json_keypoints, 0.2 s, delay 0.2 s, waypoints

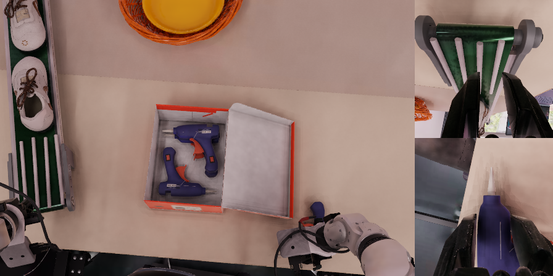R 192 -206 18, -16 31 -94, 96 28 -7, 30. L 189 338 118, 45 14 -88, -35 94 -3, 18. Camera 78 -32 1002, 32 5 -95, 14 -99 0
{"right": {"points": [211.7, -243.8, 129.9, 168.5, -213.4, 19.3, 216.1, -199.3, 15.8]}, "left": {"points": [135.3, 321.2, 224.3, 182.5, 355.2, 117.7, 195.7, 320.0, 118.9]}}

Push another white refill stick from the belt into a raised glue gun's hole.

{"right": {"points": [209.1, -243.2, 129.5, 179.4, -207.8, 18.4, 198.5, -202.2, 16.8]}, "left": {"points": [128.6, 323.5, 218.6, 173.5, 360.7, 112.2, 186.6, 326.3, 112.0]}}
